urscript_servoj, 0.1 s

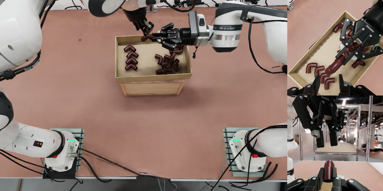R joints 16 4 17 -127 112 115 -137, 433 -3 404, 0 100 0, 100 0 0, 22. L joints -13 6 -37 -89 4 105 -6, 425 51 460, 13 -15 -98, -71 -71 1, 40. Camera -55 34 1047, 32 2 -95, -1 -100 -2
servoj([0.2870, 0.0651, 0.3028, -2.2193, 1.9592, 2.0124, -2.3988]) # right
rq_move(193) # right
servoj([-0.2234, 0.1108, -0.6437, -1.5496, 0.0737, 1.8306, -0.0985]) # left
rq_move(139) # left

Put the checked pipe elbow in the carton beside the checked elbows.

servoj([0.2868, 0.0551, 0.3029, -2.2301, 1.9615, 2.0134, -2.3943]) # right
rq_move(255) # right
